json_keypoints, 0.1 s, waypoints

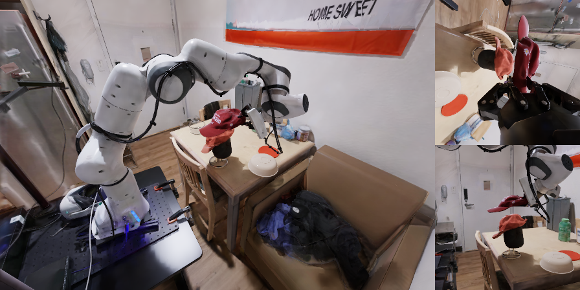R 622 40 401, -17 84 -52, -26 47 84, 41. Camera 68 -603 819, 44 70 -57, 85 -53 0
{"arm": {"points": [642.5, -61.1, 462.7, 630.5, 25.5, 375.0, 614.3, 54.0, 426.7]}}

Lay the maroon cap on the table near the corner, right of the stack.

{"arm": {"points": [644.3, -96.9, 452.8, 626.3, -1.1, 381.9, 620.3, 8.6, 399.7]}}
